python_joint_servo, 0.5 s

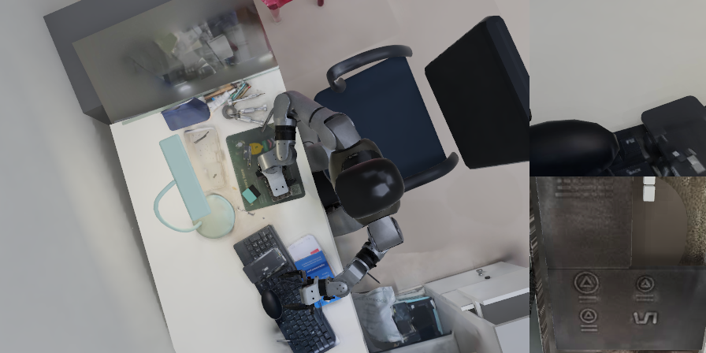R joints -32 -50 53 -32 -21 67 68, 182 -130 32, 0 13 -99, 100 -5 -1, 71. L joints 2 11 26 -25 -6 31 -38, 300 211 129, 93 -24 -27, -24 -97 4, 82. Camera 242 -58 1486, -2 -5 -100, -92 40 0
right.servo_j([-0.554, -0.866, 0.925, -0.555, -0.372, 1.175, 1.192])
right.gripper.move(0.071)
left.servo_j([0.037, 0.188, 0.457, -0.445, -0.101, 0.549, -0.671])
left.gripper.move(0.082)

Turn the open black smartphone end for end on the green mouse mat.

right.servo_j([-0.774, -0.992, 1.098, -0.346, -0.373, 0.220, 1.273])
right.gripper.move(0.055)
